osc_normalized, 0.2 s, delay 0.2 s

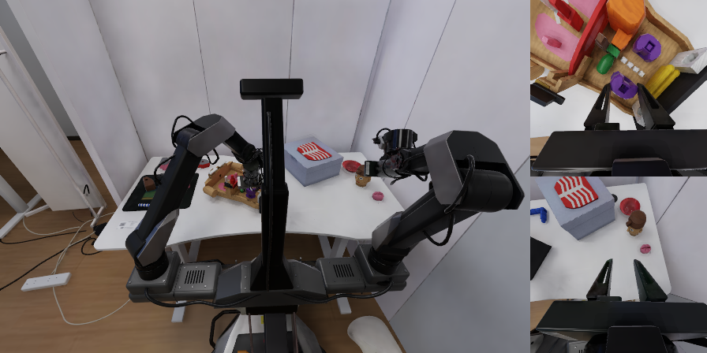R 248 -367 219, 75 -9 -65, -13 -99 0, 35. L 339 62 67, 39 4 -92, 13 -99 1, 42. Camera -367 25 673, 79 -2 -61, -3 -100 0

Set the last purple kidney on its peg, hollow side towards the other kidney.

[0.000, 0.000, 0.000, 0.000, 0.000, 0.000, 0.26, 0.002, -0.003, -0.022, 0.000, 0.000, 0.000, 0.38]
